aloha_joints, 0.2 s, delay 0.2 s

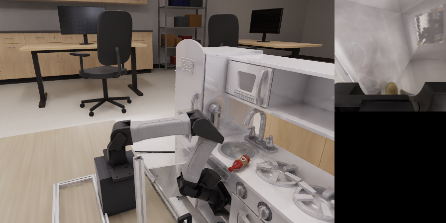R joints -17 174 62 77 -14 -83, 424 -128 30, 83 1 -56, 54 -29 79, 47. Camera -117 -695 734, 38 86 -35, 92 -40 0
[-0.292, 3.042, 1.075, 1.352, -0.246, -1.444, 0.64]

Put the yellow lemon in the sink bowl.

[-0.291, 3.052, 1.095, 1.348, -0.240, -1.430, 0.63]
